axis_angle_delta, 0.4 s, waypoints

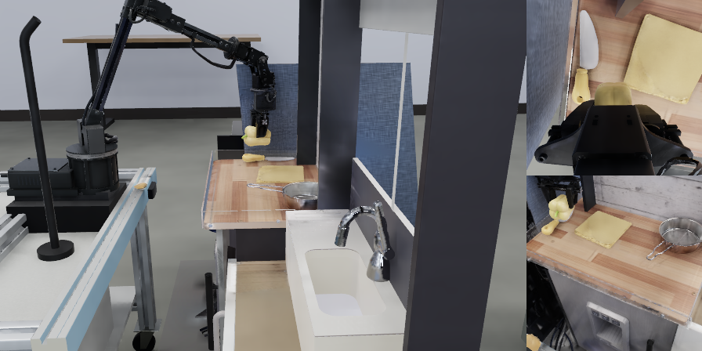R 330 181 88, -2 1 -100, 22 -98 -2, 38. Camera 304 -931 344, 3 95 -31, 100 -3 -1

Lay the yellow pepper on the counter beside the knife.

position: -0.1 1.2 -1.9; rotation: -0.24 -0.46 0.86 1.1; gripper: 2.8
